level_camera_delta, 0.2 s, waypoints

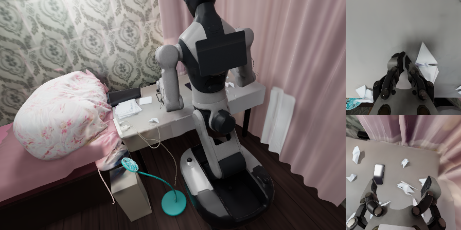R 216 682 1595, -37 59 72, 88 -2 47, 121. L -187 904 1296, -8 96 26, 95 0 32, 0. Camera 915, -9 62 78, 99 14 0

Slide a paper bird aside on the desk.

L506498503500500500500
